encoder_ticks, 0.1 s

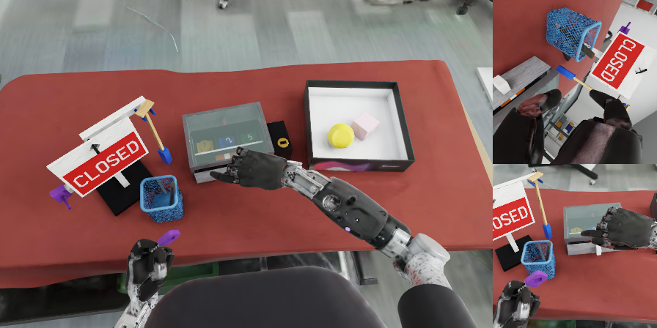R joints -45 -29 41 -86 80 -23 -15, 397 4 154, 45 79 -43, -20 55 81, 38, tips 19 9 142, 21 71 146, 4 36 88, -12 31 84, -31 31 83. L joints 6 19 -32 -99 43 -43 -8, 261 140 169, 30 -46 84, 89 46 -7, 2, tips 14 30 138, 12 57 142, 15 37 84, 30 31 80, 47 27 75. Camera 98 -6 766, 46 -7 -89, -16 -99 -1
1538,1723,2520,1068,2954,1788,1876,38,19,9,142,21,71,146,4,36,88,-12,31,84,-31,31,83,2118,2260,1688,916,2542,1557,1953,2,14,30,138,12,57,142,15,37,84,30,31,80,47,27,75

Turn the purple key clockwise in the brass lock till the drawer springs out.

1508,1731,2492,993,2882,1718,1925,45,19,9,142,21,70,146,4,36,88,-12,31,84,-31,31,83,2118,2260,1688,916,2542,1557,1953,0,14,30,138,12,57,142,15,37,84,30,31,80,47,27,75
